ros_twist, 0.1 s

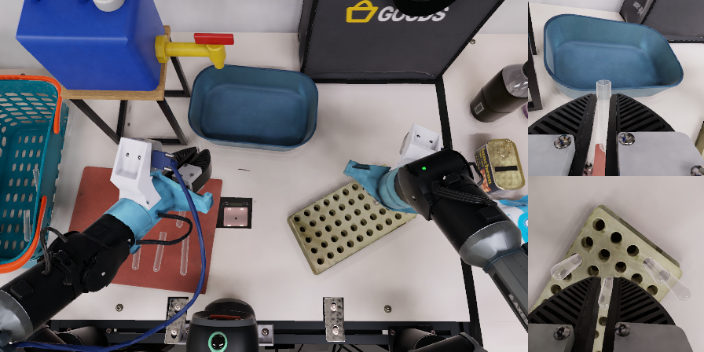R 262 -236 213, 17 -7 -98, -44 -90 -2, 9. L 312 85 268, 74 -45 -51, -33 -89 31, 9. Camera 112 -23 849, 28 0 -96, 0 -100 0

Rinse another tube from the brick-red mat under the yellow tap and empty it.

right_twist: {linear: {x: 0.000, y: 0.000, z: 0.000}, angular: {x: 0.00, y: 0.00, z: 0.00}}
right_gripper: {position: 0.000}
left_twist: {linear: {x: 0.143, y: -0.078, z: 0.057}, angular: {x: 0.11, y: -0.92, z: 0.32}}
left_gripper: {position: 0.000}
